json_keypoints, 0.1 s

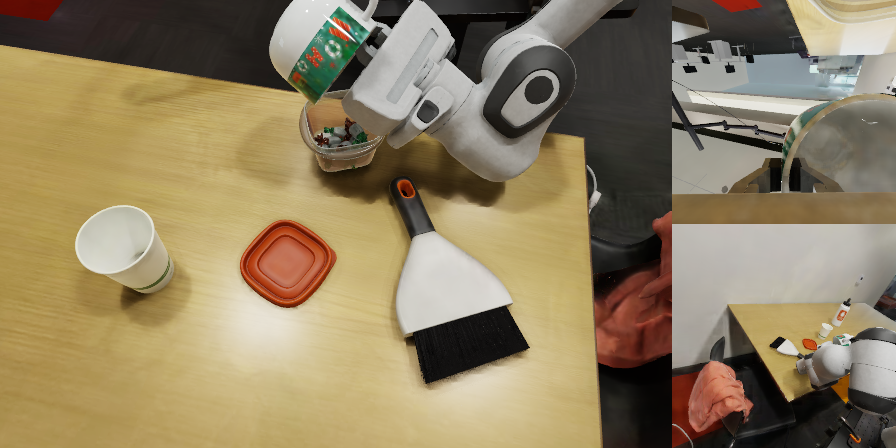R 390 -218 183, -44 -77 46, 87 -50 0, 6. Camera 862 -252 552, -47 0 -89, 2 100 -1
{"arm": {"points": [442.6, -124.8, 128.2, 378.5, -211.2, 182.9, 400.9, -223.9, 182.9]}}

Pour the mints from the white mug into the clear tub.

{"arm": {"points": [440.6, -124.9, 126.2, 378.9, -212.6, 181.1, 396.2, -222.6, 180.9]}}
